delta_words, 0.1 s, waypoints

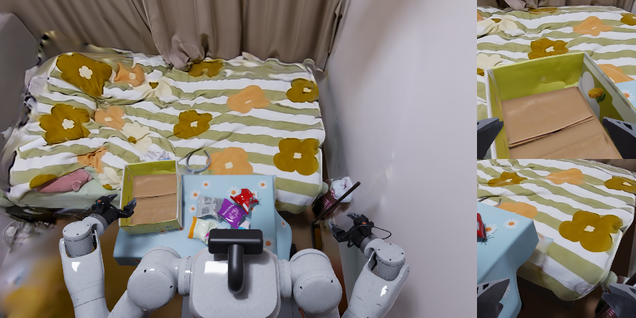R 396 1070 350, -31 57 76, 92 -1 38, 79. L -458 1054 434, 23 56 80, 97 -4 -25, 79. Camera 1311, 0 86 50, 100 0 0

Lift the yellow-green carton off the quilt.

L left 23 down 17 away 30 tipnear 8 ccw 7 tipright 2
